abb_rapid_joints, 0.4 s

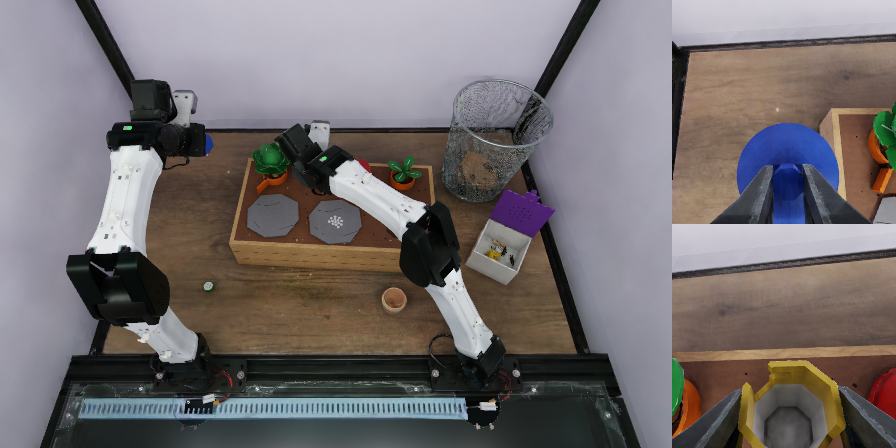R joints 46 133 127 -44 34 37, 476 49 189, 76 -1 -64, -6 -100 -5, 46. L joints 2 96 100 -50 5 5, 450 317 288, 69 -5 -72, -6 -100 0, 15. Camera -177 4 938, 53 0 -85, -1 -100 0
T_ROB_R: MoveAbsJ [46.0,132.8,127.5,-44.3,33.7,37.2], vmax, fine, tool0;
T_ROB_R: g_MoveTo 46.3;
T_ROB_L: MoveAbsJ [2.3,96.1,99.8,-50.5,4.7,4.9], vmax, fine, tool0;
T_ROB_L: g_MoveTo 14.5;

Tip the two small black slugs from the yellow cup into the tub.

T_ROB_R: MoveAbsJ [46.1,133.3,122.4,-40.6,35.2,36.0], vmax, fine, tool0;
T_ROB_R: g_MoveTo 0.0;
T_ROB_L: g_MoveTo 0.0;
